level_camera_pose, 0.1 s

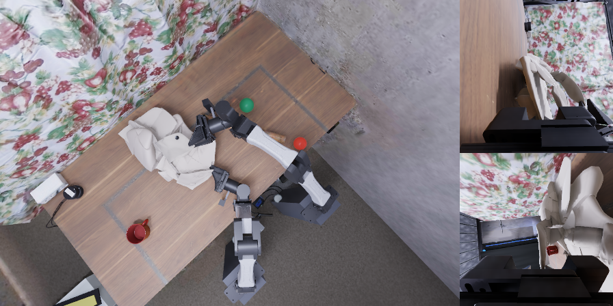R -145 982 210, -93 21 -30, 22 98 1, 31. L -82 1149 145, -92 -2 40, 2 -100 1, 15. Camera 1230, 0 98 18, 100 0 0
R464746303407521470522598501031 L480787286408498540502400501015

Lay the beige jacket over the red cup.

R460752305406527478528596501032 L481788287409498542502400501000
